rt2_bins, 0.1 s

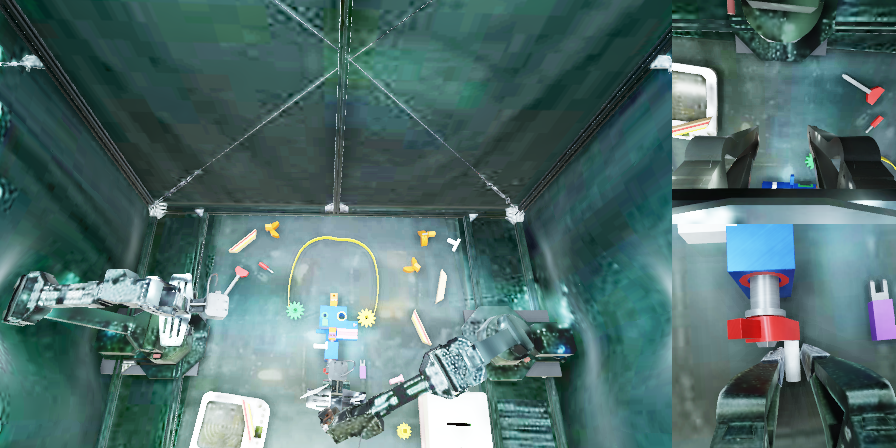R -110 -3 20, 57 -2 -82, -5 -100 -1, 9. L 1 336 276, 1 -8 -100, 100 2 1, 40. Camera -226 20 1231, 44 -2 -90, 1 -100 2

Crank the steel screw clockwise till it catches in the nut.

0 128 128 128 128 128 128 255 128 128 128 128 128 128 57
